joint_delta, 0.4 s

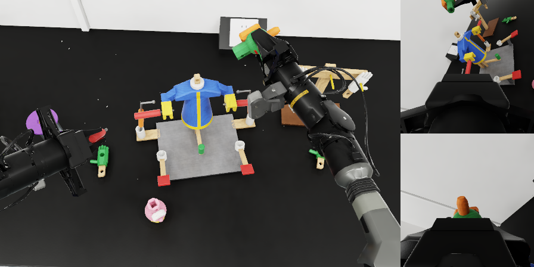R joints 9 122 -106 -62 -23 -48, 616 -141 322, 88 46 9, 22 -23 -95, 49. L joints 3 96 -76 -67 46 -53, 447 176 259, 64 -64 -43, -72 -30 -62, 13. Camera 135 -4 824, 49 -2 -87, -3 -100 1

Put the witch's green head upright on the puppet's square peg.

R589537376550722293457 L500500500500500500487
